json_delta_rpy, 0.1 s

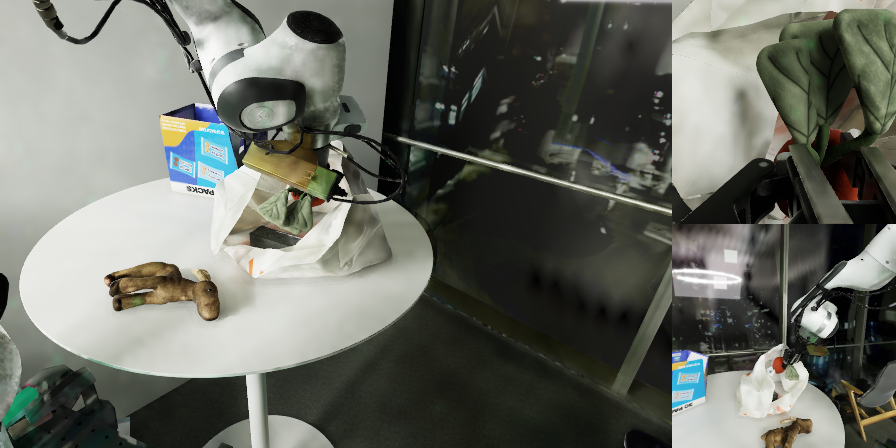R 592 -25 179, 46 25 -85, -7 97 25, 29. Camera -60 -350 484, 83 33 -45, 39 -92 5

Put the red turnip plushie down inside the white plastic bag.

{"arm": {"position": {"x": 0.2, "y": 0.2, "z": -0.4}, "grip": 0.00}}
